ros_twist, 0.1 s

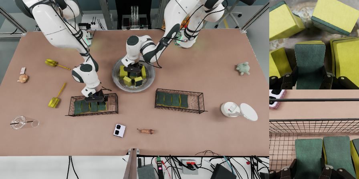R 627 -252 44, 41 4 -91, 8 -100 0, 51. L 344 9 72, -2 0 -100, -16 -99 1, 49. Camera 829 25 931, -34 -1 -94, 0 100 -1

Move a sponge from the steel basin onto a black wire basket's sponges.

right_twist: {linear: {x: -0.003, y: 0.018, z: 0.002}, angular: {x: 0.00, y: 0.00, z: 0.00}}
right_gripper: {position: 0.064}
left_twist: {linear: {x: -0.012, y: 0.017, z: 0.041}, angular: {x: 0.00, y: 0.00, z: 0.00}}
left_gripper: {position: 0.008}
